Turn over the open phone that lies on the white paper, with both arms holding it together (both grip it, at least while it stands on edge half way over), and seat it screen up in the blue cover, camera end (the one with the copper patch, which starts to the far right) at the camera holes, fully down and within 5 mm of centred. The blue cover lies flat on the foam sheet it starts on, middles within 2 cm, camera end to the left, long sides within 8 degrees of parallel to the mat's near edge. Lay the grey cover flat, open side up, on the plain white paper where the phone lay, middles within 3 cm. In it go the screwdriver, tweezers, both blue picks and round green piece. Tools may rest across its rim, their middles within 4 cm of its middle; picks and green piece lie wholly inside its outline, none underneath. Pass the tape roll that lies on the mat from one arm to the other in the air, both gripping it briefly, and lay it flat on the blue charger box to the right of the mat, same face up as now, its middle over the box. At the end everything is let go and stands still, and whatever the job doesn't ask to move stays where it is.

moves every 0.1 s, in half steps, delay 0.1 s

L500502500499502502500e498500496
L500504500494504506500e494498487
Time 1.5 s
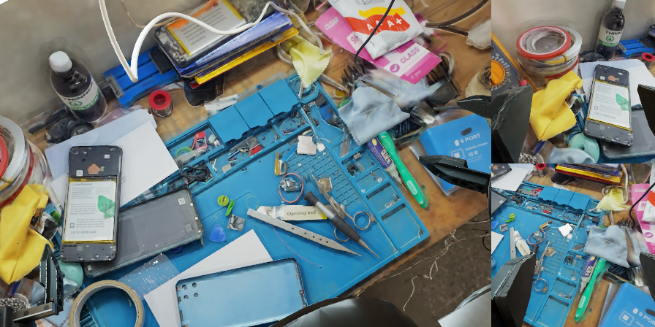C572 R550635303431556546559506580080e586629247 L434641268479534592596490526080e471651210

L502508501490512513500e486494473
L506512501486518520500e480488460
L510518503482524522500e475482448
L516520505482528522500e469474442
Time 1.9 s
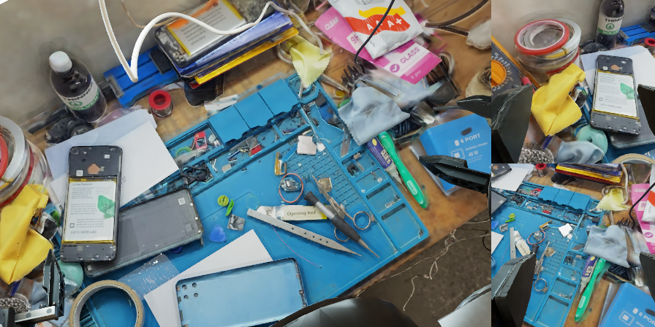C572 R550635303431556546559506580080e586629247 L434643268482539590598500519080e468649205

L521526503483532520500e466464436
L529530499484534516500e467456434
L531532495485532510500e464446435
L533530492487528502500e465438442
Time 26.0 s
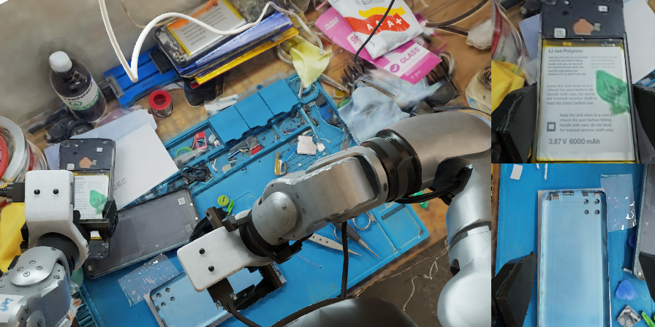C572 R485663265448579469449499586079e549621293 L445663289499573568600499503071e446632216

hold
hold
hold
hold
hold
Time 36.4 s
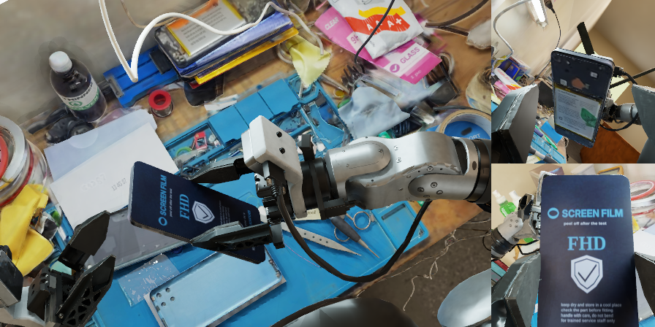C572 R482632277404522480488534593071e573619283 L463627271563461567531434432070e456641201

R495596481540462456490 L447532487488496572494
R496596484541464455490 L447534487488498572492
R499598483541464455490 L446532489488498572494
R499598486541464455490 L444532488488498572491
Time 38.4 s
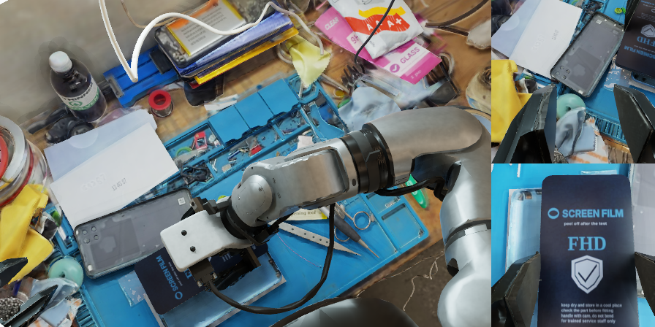C572 R480668270448579467448502586071e546620293 L440647264548563560580496440043e442618196

hold
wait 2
R503500495503500499490
R507502488507500500490
R516502473514500499490
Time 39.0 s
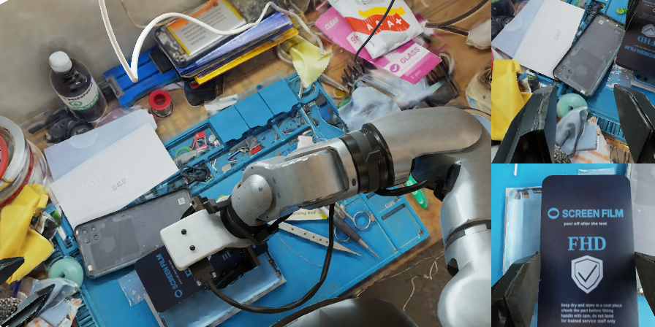C572 R480669270448579469449500586071e546620293 L439647264548563561580496441043e442618196

R525504459519500500490
R526506460519498500490
R524508468517498499490
R514510480510498499490
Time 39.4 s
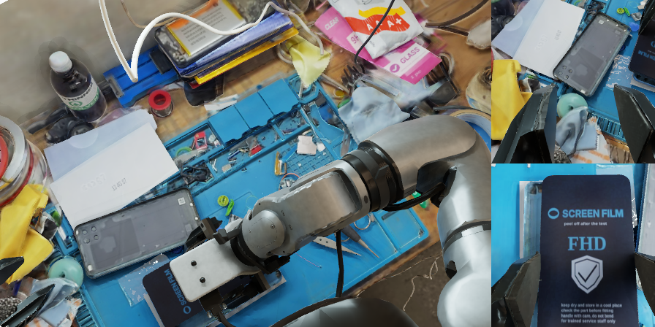C572 R483669265447582478449491586071e545622292 L439647264548563561580496441043e442618196

R511512486
R506510490
R504510486
R502506485
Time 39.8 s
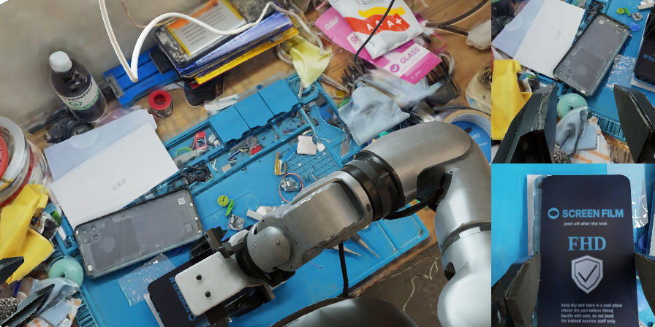C572 R484670263448583480449489585071e545624291 L439647264548563561580496441043e442618196

R503506483
R502506485496500495490
R503506483489498491490
R503508490483500490490
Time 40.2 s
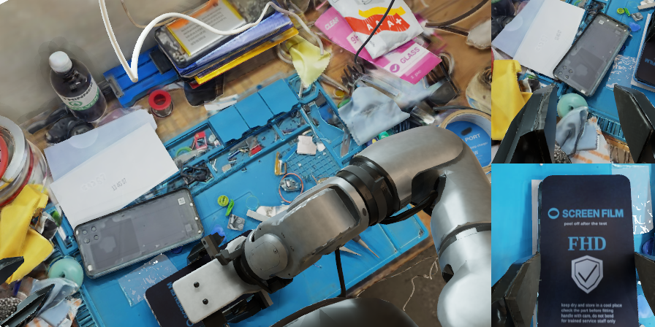C572 R483671261448583479449489585071e544625291 L439647264548563561580496441043e442618196

R505508496481498489490
R501504494483498497490
R500504496487498502490
R500506496492498505490
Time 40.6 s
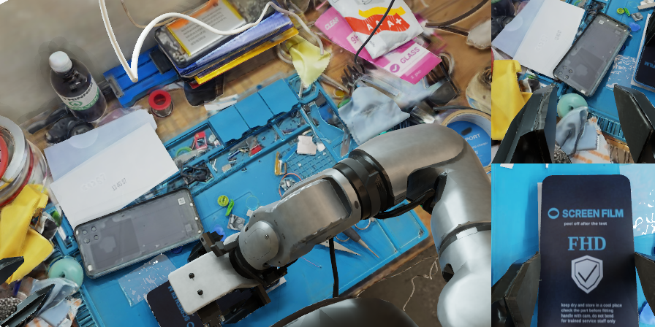C572 R484672261451583471449500586071e544625291 L439647264548563561580496441043e442618196

R503508495494498506490
R503506495496498507490
R505504496
R503502495
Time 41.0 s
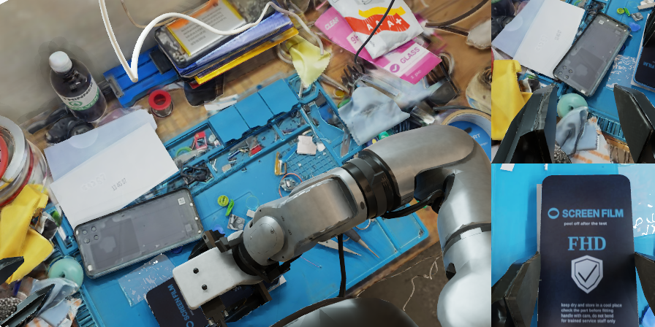C572 R483672261448580469450501586071e546625291 L439647264548563561580496441043e442618196

R504502493
R504502493
R504504493
R504502493
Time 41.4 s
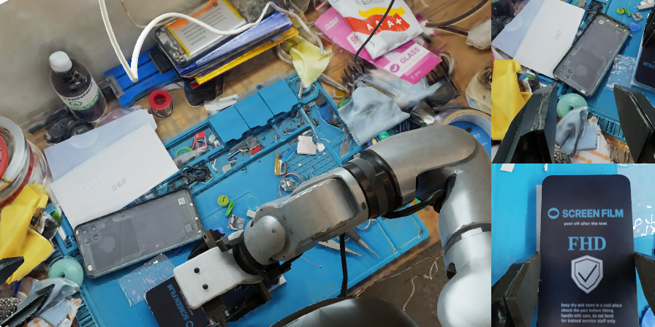C572 R483672261448580469449501586071e547625291 L439647264548563561580496441043e442618196

R503502495
hold
hold
hold
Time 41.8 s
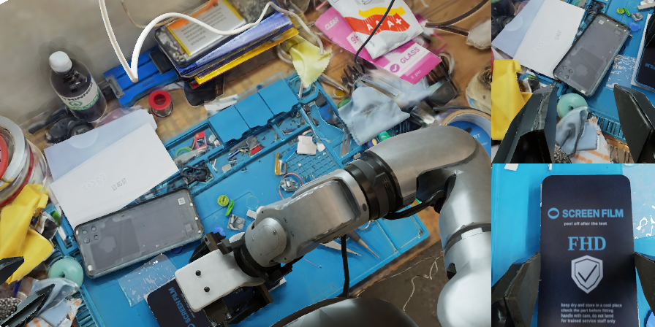C572 R484673260448579468449501586071e547625291 L439647264548563561580496441043e442618197

hold
R500500500500500500514 L510506503499506502500
R500500500500500500510 L521512508497514505500
R500500500500500500508 L547530514491530511492
L570544519485542517492
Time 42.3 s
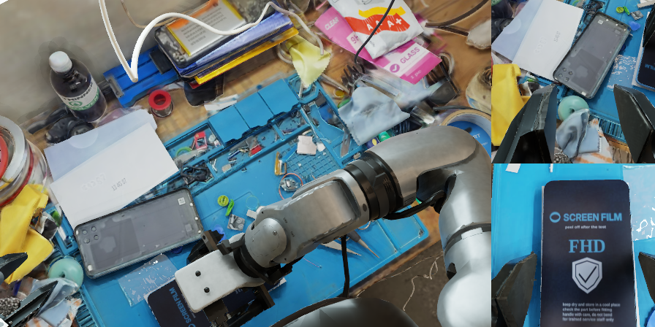C572 R484672260448579468448501586079e547625291 L441647265549565558578498437041e442618199

L587556522481554521490
L594568519475556522494
R502488501 L586570516475554522493
R502474501 L579574512478548522495
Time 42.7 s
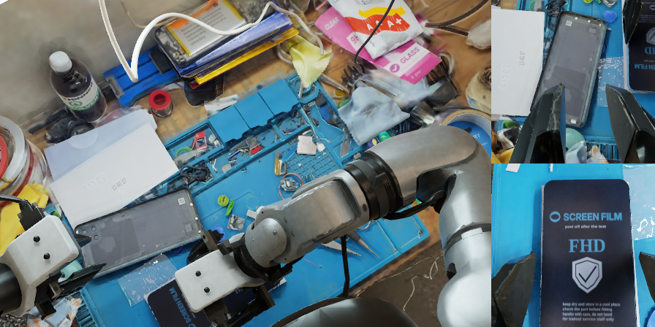C572 R484672260448579468448501586079e547625291 L455654271555575537555501416029e441621208

R500462500 L552562503482532515500
R498460499 L533550499488520509500
R500474500 L511528497492510505500e499496513
R500486500 L507512500498506503500e498492508
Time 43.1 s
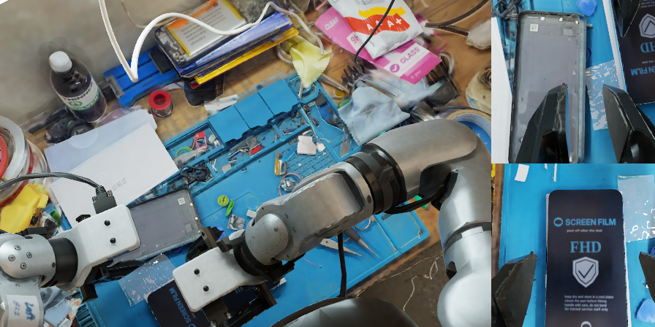C572 R484667260448579468448501585079e546623292 L463663272553583519539497408026e442624217

R499494502 L508504498
R497496501 L513502498
R497496501 L510500499
R497496501 L508500498
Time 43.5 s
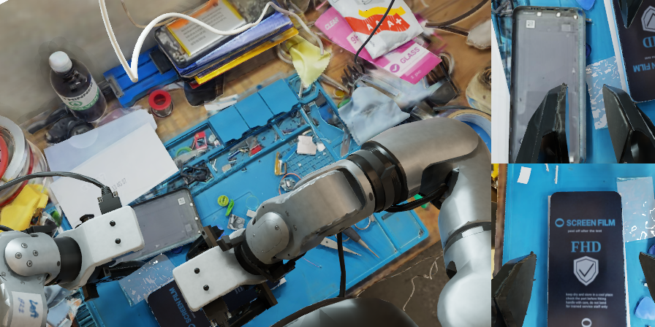C572 R484666260449579468448501586079e546623292 L463664272551584518537498407026e441623217

L507500500
L504500500
hold
hold
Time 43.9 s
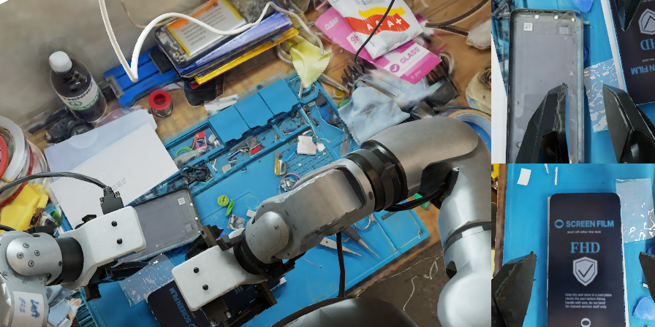C572 R484666260448579468448501586079e546623292 L464664272552583518537497407026e441624217

hold
L502512501502500501495
L502526501505502503495
L502542501509502505493
L498550503509502508495
L498540503507500509500
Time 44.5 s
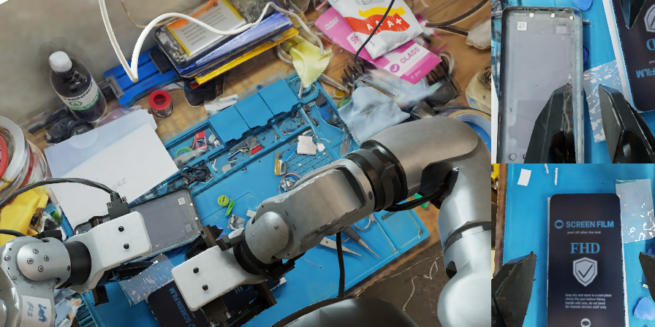C572 R484666260448579468448501586079e546623292 L465669272552583520536499407018e442626217

L495528501503500507500
L496516500
L496508500
L496504500501500503484
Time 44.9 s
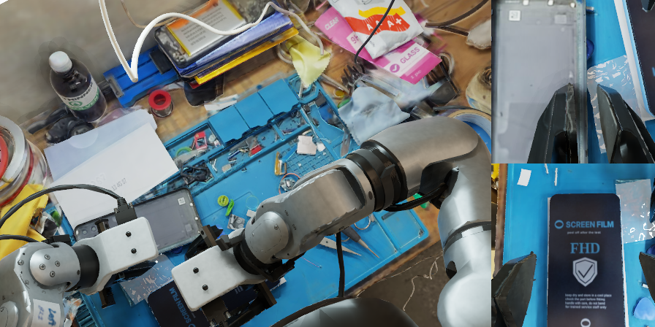C572 R484666260448579468448501586079e546623292 L465673272551583522536502407017e443627216

L497504498501500503484
L497504498501500503495
L497504498
L497502498
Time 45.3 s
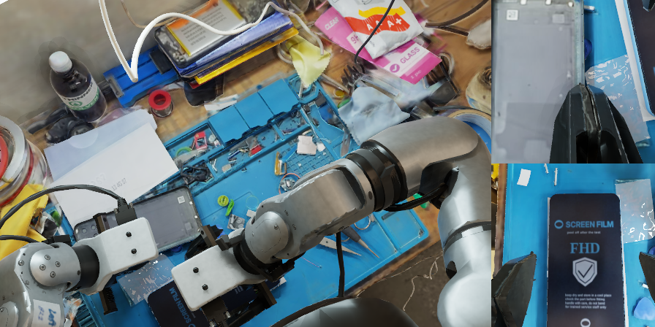C572 R484666260448579468448501586079e546623292 L465673273551583522536503407001e443628216

L497502498
L497502498
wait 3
L498498499
L498494499
L500484500
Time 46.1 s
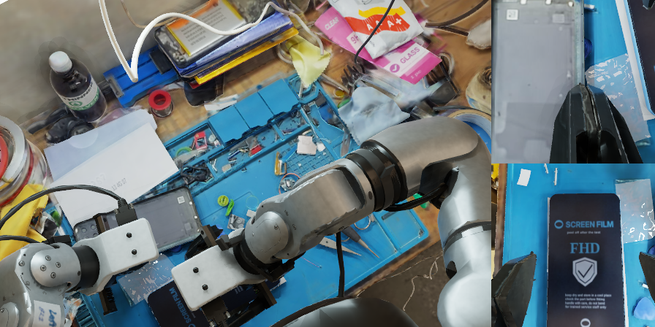C572 R484666260448579468448501586079e546623292 L465673272550584522536503407001e443627216

L500474500
L501466505
L503460514
R503502511499508497500 L498466531505500496500
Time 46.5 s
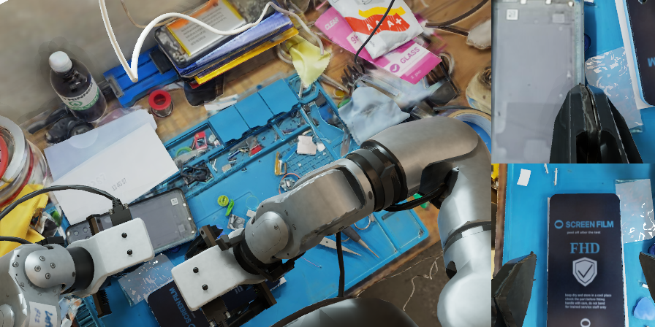C572 R484666260448579468448501586079e546623292 L463671272548585521537502407001e442626216

R504502521500514496500 L490476545503498495500
R511504548502530489484 L479488562503494495500
R517508569502544485484 L472496567502494497500
R522508585502554480477 L468500565502494497500
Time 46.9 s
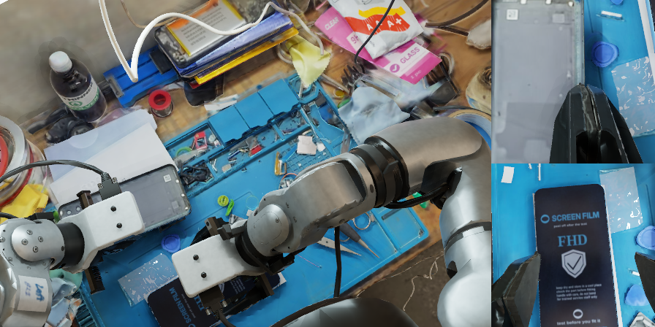C572 R485666265448581475458502591069e547623292 L461668280549584524540502409001e443625222

R522508592502558480485 L467500559501494498500
R524508593503558479479 L474500552501496498500
R526510593502558480486 L479498548503498499500
R523512579501550482485 L483496536
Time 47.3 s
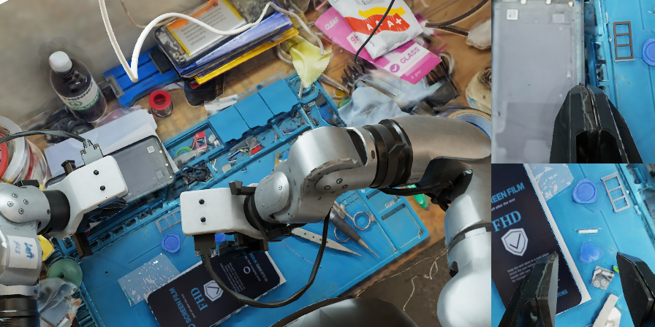C572 R488667281452588495492501600041e549623292 L455669290549584526545502411001e446625232

R519514565501542487491e503486507 L489496526503500499500
R514514543502528489494e503486507 L496492514
R507514520500516496500 L501490510
R503510507499506497500 L506488510504504500500
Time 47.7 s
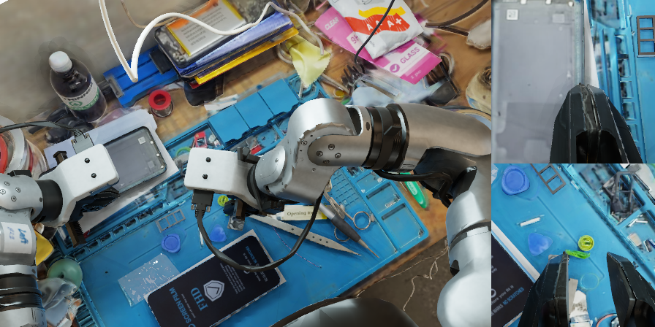C572 R491669292459591506514499599028e549621293 L453670292548583526547501412001e448624237

R502506504 L506488510504504500500
R503504502 L507486511504504500500
L508486510504506500500
L507490509
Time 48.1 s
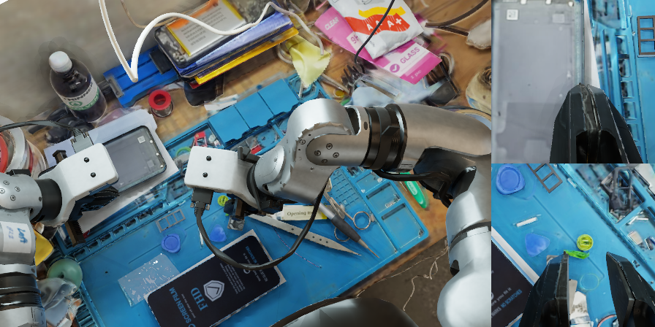C572 R491670292459591507516500599028e549621293 L453669293548583527547501411001e448624237

L504494505
L502496504
L502498501
hold
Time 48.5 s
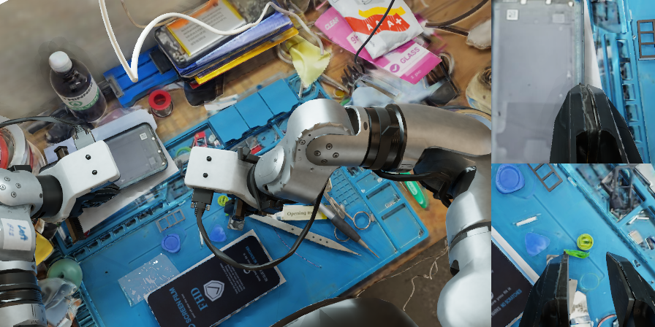C572 R491670292460591507516500599028e549622292 L453669294548583527545502411001e448623238

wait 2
R497504501
R493510500
R487518499
R482526499500500500500
R487526499
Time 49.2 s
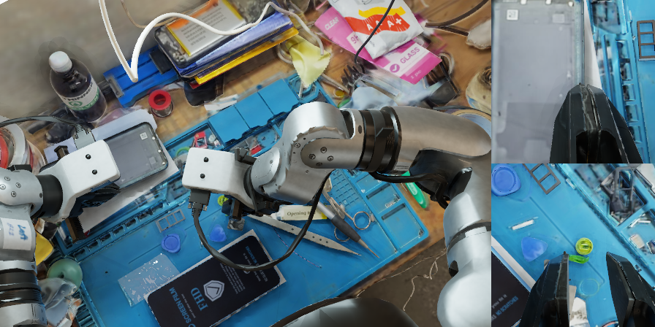C572 R490672292460591507516499599028e548622292 L453669294548583527545503411001e448623238

R494524499
R501520498499500497500
R503518495
R506514494
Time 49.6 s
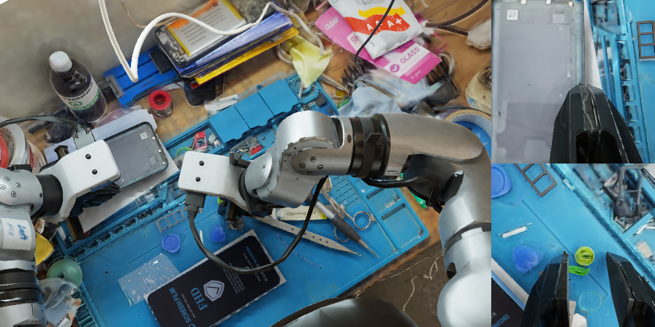C572 R489676293460591508517498599028e547624292 L453669294549583527545503411001e448623238

R506510494499500497500
R507510492
R508510491
R508510491498498496482
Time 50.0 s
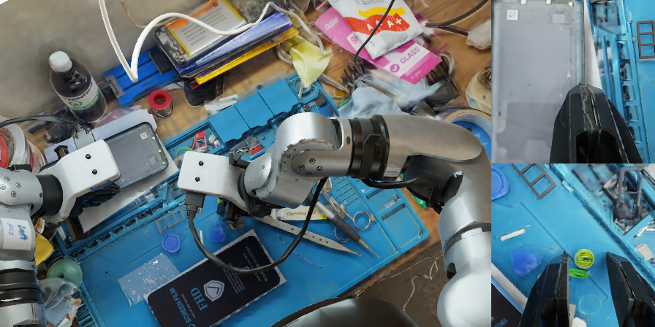C572 R488676293460591509517498599028e547624291 L453669294549583527545503411001e448623238

R508510491496498495482
R509510493499500495490
R511510493
R510510492
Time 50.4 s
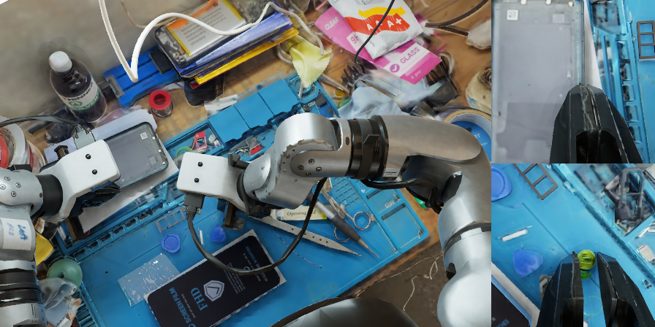C572 R488676293460591508517498599014e547624291 L453669294549583527545503411001e448623238

R510510492
R507506492497498498506
R505502496
R502488497
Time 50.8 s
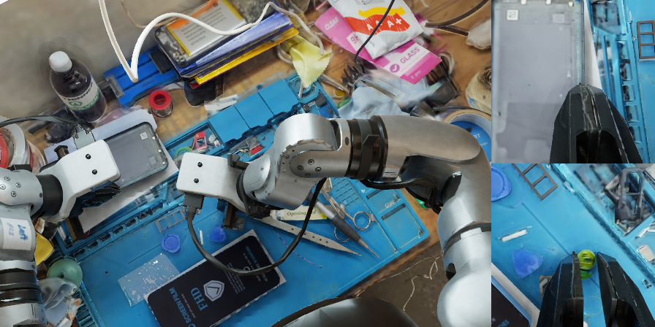C572 R488676293460591509517498599014e546624291 L453669294549583527545503411001e448623238

R499476497500500500500
R498468496
R496466495
R497476493
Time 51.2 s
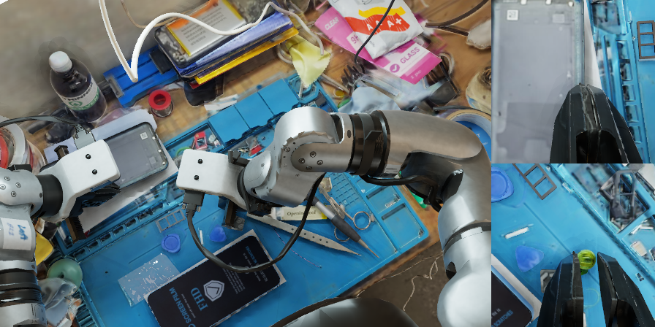C572 R489673293461592509517498598014e546623292 L453669294549583527545503411001e448623238

R497486493
R497494493
R498494496
R498494496
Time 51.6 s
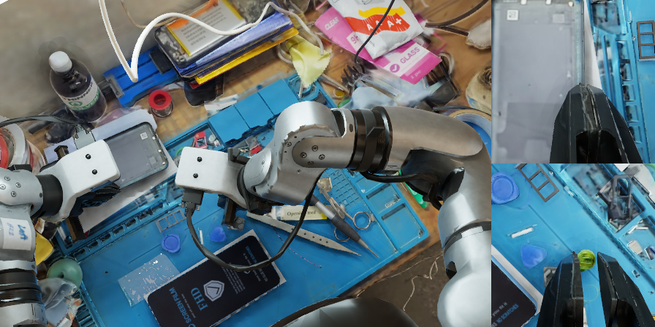C572 R489671293461592509517498598014e546622292 L453669294549583527545503411001e448623238

R496494495
R498496496
hold
hold
hold
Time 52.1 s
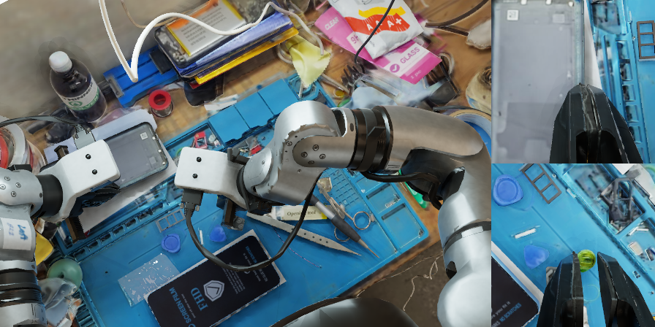C572 R488671292460591508517498599014e546622292 L453669294549583527545503411001e448623238

hold
L500504500
L500506500
L500512500
L500518500
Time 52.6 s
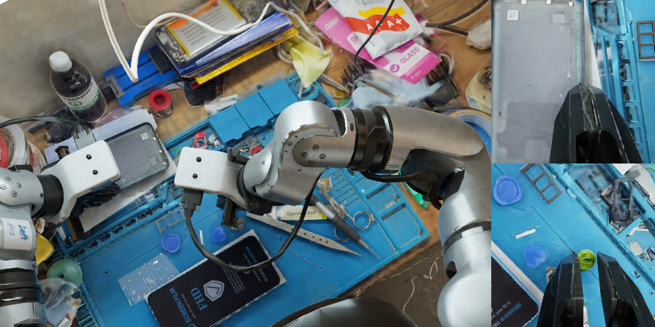C572 R488671292460591508517498599013e546622292 L454669294549583526544502410001e449623238

L498518499
L497518498
L496512495
L498510496
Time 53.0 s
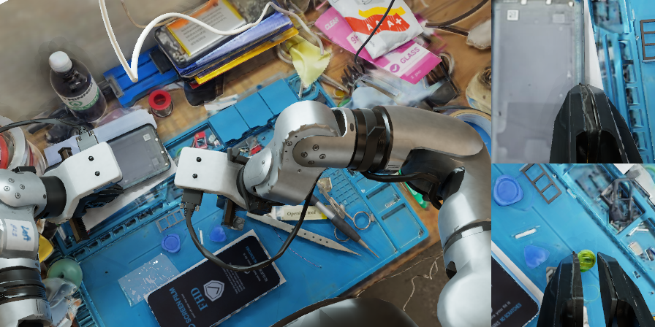C572 R488671292460591508517498599013e546622292 L454671294550583527544502410001e449624239

L496508495498498503514
L496508495498498503512
L498508496498500503508
L496508495
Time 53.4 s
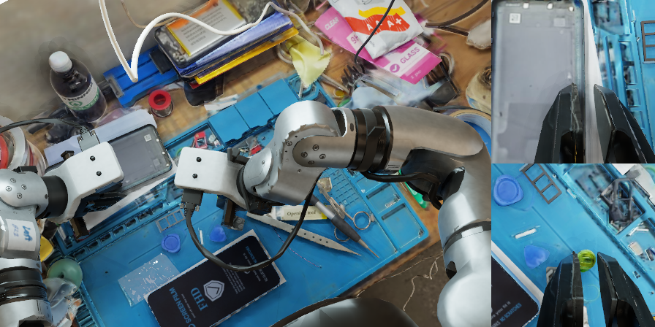C572 R488671292460591508517498599013e546622292 L454671294549583527544503410012e449624239

L496508495
L499504497
hold
hold
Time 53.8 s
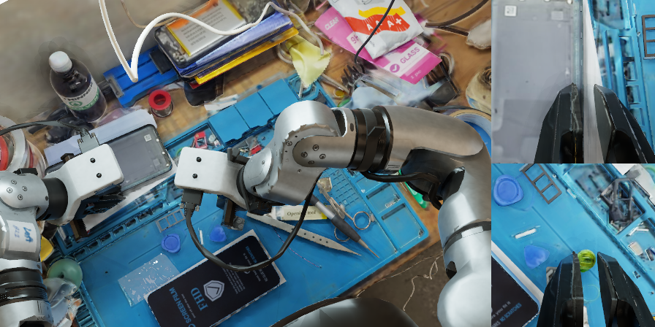C572 R488671292460591508517498599013e546622292 L454672294549583526545502411012e449624239

R494498506 L500496500
R491498511499498502500 L498492499
R480494525500496507500 L498482499
R472492539501496510500 L500476500
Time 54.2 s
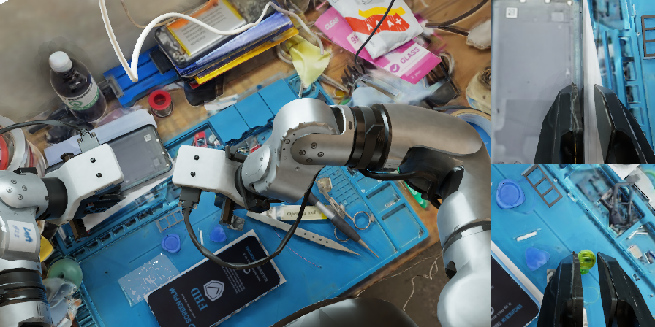C572 R487670293459591507515500599013e545621293 L454671294548584527544503410012e449624238

R464488553504496512500 L504472498
R462488556504494512500 L505470496500498500500
R459488562504494512500 L506474485498498503500
R455488564503492514500 L511486474492498505500e478486471
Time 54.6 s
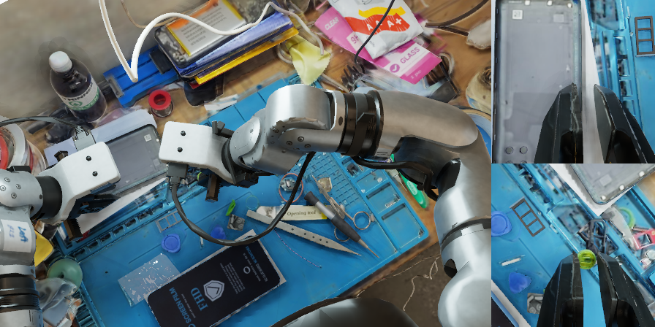C572 R481668300452588505512501599013e543618294 L453668292546585526545503411012e447623236

R445492561503492514500 L514492464489498510500e477486465
R434494552503492514500 L521500457488498512500
R427498536504494512500 L523498458489498514509
R429502532506496510500 L526500457487498513509
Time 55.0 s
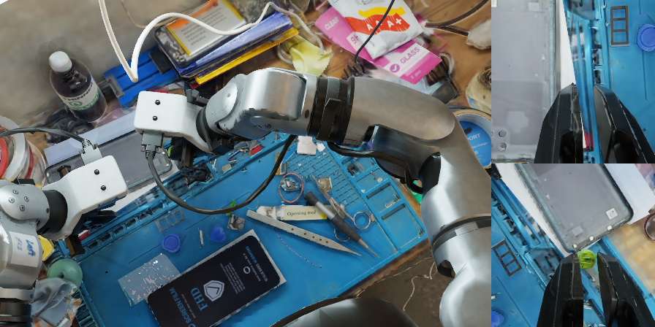C572 R470666308444583502506502600013e536615294 L454666285538590521545501411014e443621230

R446512521505496508500 L530498465488496516510
R465518523506500506500 L536500470488496516505
R486526520506500501500 L543500479487494518507
R493528512 L543500486489494519505
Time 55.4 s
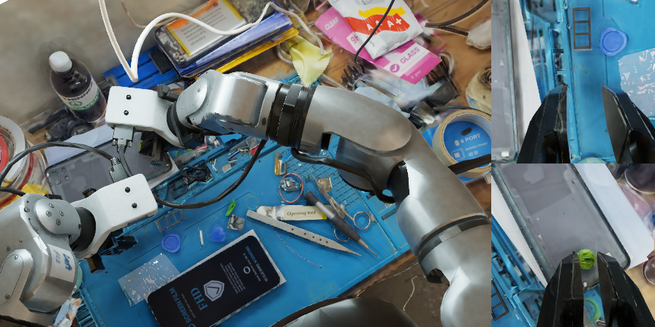C572 R460668310440580501504503600013e527616292 L460667279531594513546498411026e442620228

R502524513 L541502490490494520507
R504522509 L535508488489494519505
R503512507 L523508493494494515507
R504508505 L512512496497494510505
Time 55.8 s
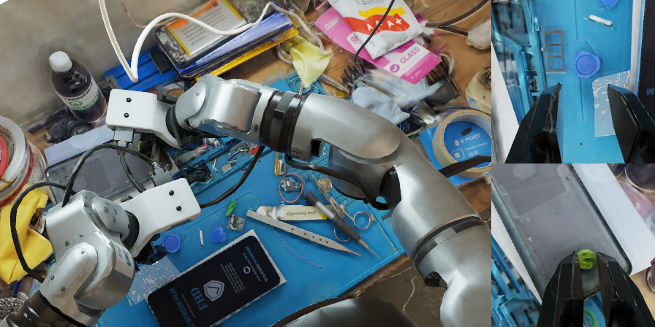C572 R460672311439579501504502600014e525617290 L469667276521598507547496412034e444620233

R504504505504500498514 L502506501500496504500
R502504504504500498508 L499502506
R502502504 L497500505
R502502504 L497498505
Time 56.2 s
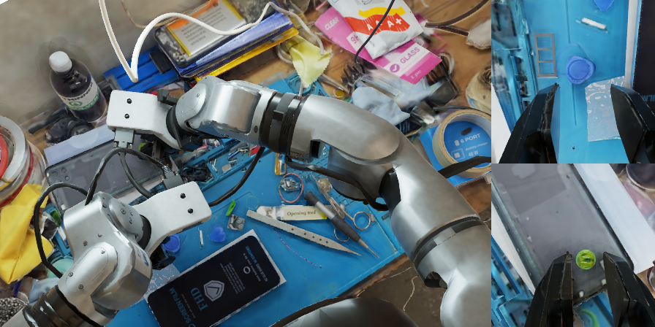C572 R460672311439579501504502600023e525617290 L470669275518598505548496412038e445621235

R503502502 L497496505
L497496505
L499498506
L500498504
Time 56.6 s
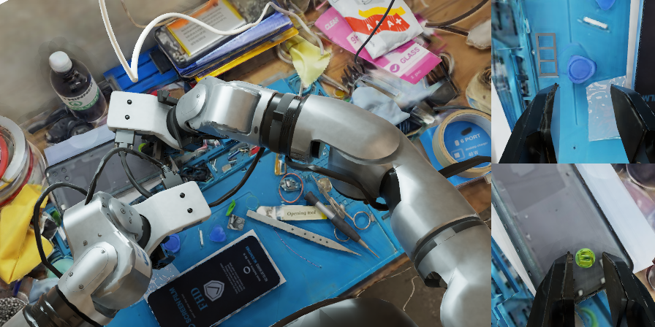C572 R460673311440580502504501600022e525617290 L470669276517598505548496413038e445621235

hold
hold
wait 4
L502504501
L503508502502500501484
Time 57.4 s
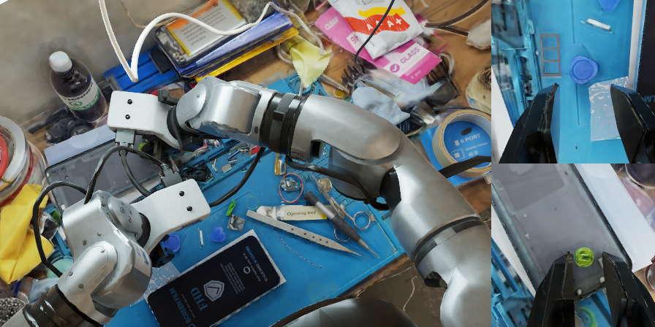C572 R460673311440580502504501600022e525617290 L470668276517598506549497413038e446621235

L505512503502500501484
L505514503502500501479
L505516503502500501487
L502520504499500502490
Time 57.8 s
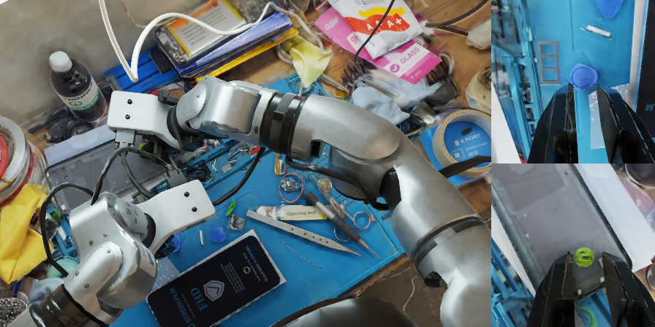C572 R460673311440580502504501600022e525617290 L471670277518598507548498413014e446622235

L503520502
L501520498
L499520495
L499514495497500501500
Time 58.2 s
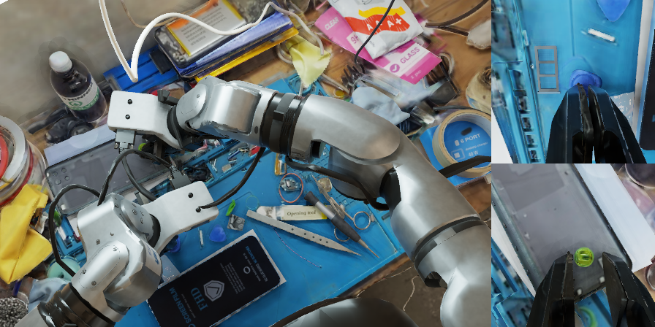C572 R460673311440580502504501600022e525617290 L471673277517598507549498413003e447624236

L500510496
L499508497
L499506497
L504506493
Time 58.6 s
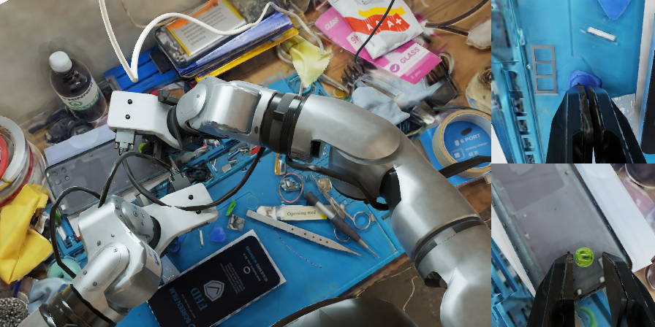C572 R460673311440580502504501600022e525617290 L471674277517598507549497413003e447624235

L508506491
L514506488
L522506483
L520506482
L516506484
